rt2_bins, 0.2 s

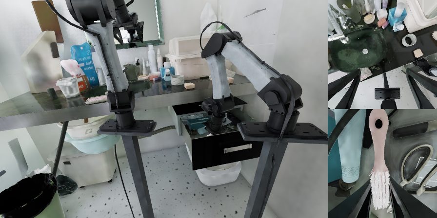R 266 -99 49, 39 5 -92, -64 -70 -31, 33. L 275 289 566, 46 -1 -89, 0 -100 1, 98. Camera -412 -2 539, 88 22 -42, 20 -98 -10

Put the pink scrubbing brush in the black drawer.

0 128 128 125 128 128 128 255 128 128 128 128 128 128 0
